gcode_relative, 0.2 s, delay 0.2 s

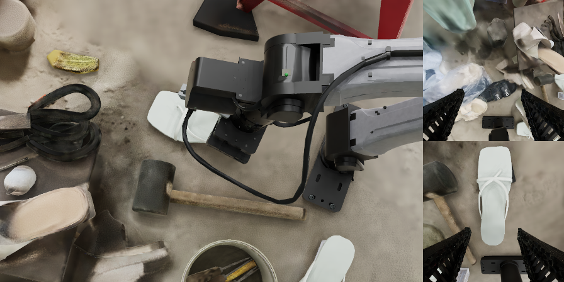R 189 -179 97, 20 -1 -98, -3 -100 1, 79. L 268 273 313, 48 0 -88, 1 -100 1, 94. Camera 148 27 761, 9 -24 -97, -92 -40 1

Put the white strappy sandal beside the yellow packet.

T1 G91 G1 X-2.9 Y0.1 Z-15.4 A-0.1 B0.1 C0.4 S77.7
